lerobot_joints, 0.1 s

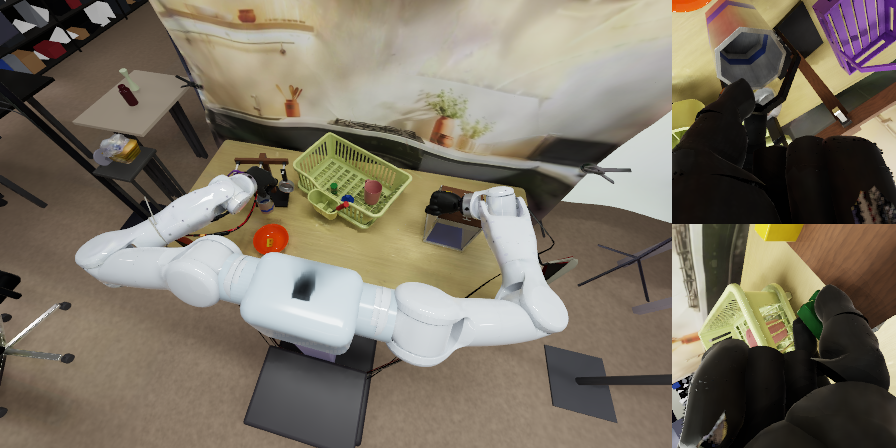R joints -45 -24 41 -80 -124 -37 -62, 504 -323 218, 25 -7 -97, -24 -97 0, 12, tips 19 -129 204, 14 -156 185, -4 -126 111, 10 -126 101, 20 -115 89. L joints 117 -15 -104 -133 43 16 -39, 398 300 245, 2 -26 -97, 99 10 -1, 2, tips 22 149 189, 22 155 178, -1 135 104, 16 126 89, 28 121 85. Camera -138 -92 1042, 50 12 -86, 24 -97 0
{"right_j1.pos": -45.3, "right_j2.pos": -24.3, "right_j3.pos": 41.3, "right_j4.pos": -80.2, "right_j5.pos": -124.4, "right_j6.pos": -37.2, "right_j7.pos": -62.2, "right_grip.pos": 12, "right_thumb_x.pos": 19.1, "right_thumb_y.pos": -128.6, "right_thumb_z.pos": 204.0, "right_index_x.pos": 13.8, "right_index_y.pos": -156.5, "right_index_z.pos": 185.2, "right_middle_x.pos": -4.4, "right_middle_y.pos": -125.7, "right_middle_z.pos": 110.7, "right_ring_x.pos": 9.8, "right_ring_y.pos": -126.2, "right_ring_z.pos": 101.3, "right_little_x.pos": 19.9, "right_little_y.pos": -115.5, "right_little_z.pos": 89.1, "left_j1.pos": 116.6, "left_j2.pos": -15.5, "left_j3.pos": -103.6, "left_j4.pos": -132.8, "left_j5.pos": 43.1, "left_j6.pos": 16.4, "left_j7.pos": -38.7, "left_grip.pos": 3, "left_thumb_x.pos": 22.0, "left_thumb_y.pos": 148.6, "left_thumb_z.pos": 188.6, "left_index_x.pos": 21.6, "left_index_y.pos": 154.6, "left_index_z.pos": 177.6, "left_middle_x.pos": -1.3, "left_middle_y.pos": 134.6, "left_middle_z.pos": 104.1, "left_ring_x.pos": 15.9, "left_ring_y.pos": 126.1, "left_ring_z.pos": 88.6, "left_little_x.pos": 28.5, "left_little_y.pos": 121.4, "left_little_z.pos": 84.9}

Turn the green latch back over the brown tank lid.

{"right_j1.pos": -45.3, "right_j2.pos": -24.3, "right_j3.pos": 41.3, "right_j4.pos": -80.2, "right_j5.pos": -124.4, "right_j6.pos": -37.2, "right_j7.pos": -62.2, "right_grip.pos": 0, "right_thumb_x.pos": 19.1, "right_thumb_y.pos": -128.6, "right_thumb_z.pos": 204.0, "right_index_x.pos": 13.8, "right_index_y.pos": -156.5, "right_index_z.pos": 185.2, "right_middle_x.pos": -4.4, "right_middle_y.pos": -125.7, "right_middle_z.pos": 110.6, "right_ring_x.pos": 9.8, "right_ring_y.pos": -126.2, "right_ring_z.pos": 101.3, "right_little_x.pos": 19.9, "right_little_y.pos": -115.5, "right_little_z.pos": 89.1, "left_j1.pos": 113.8, "left_j2.pos": -13.9, "left_j3.pos": -102.9, "left_j4.pos": -129.6, "left_j5.pos": 41.0, "left_j6.pos": 18.5, "left_j7.pos": -39.5, "left_grip.pos": 0, "left_thumb_x.pos": 21.7, "left_thumb_y.pos": 148.4, "left_thumb_z.pos": 188.8, "left_index_x.pos": 21.4, "left_index_y.pos": 155.4, "left_index_z.pos": 178.3, "left_middle_x.pos": -1.3, "left_middle_y.pos": 134.6, "left_middle_z.pos": 104.1, "left_ring_x.pos": 15.9, "left_ring_y.pos": 126.1, "left_ring_z.pos": 88.6, "left_little_x.pos": 28.4, "left_little_y.pos": 121.4, "left_little_z.pos": 84.9}
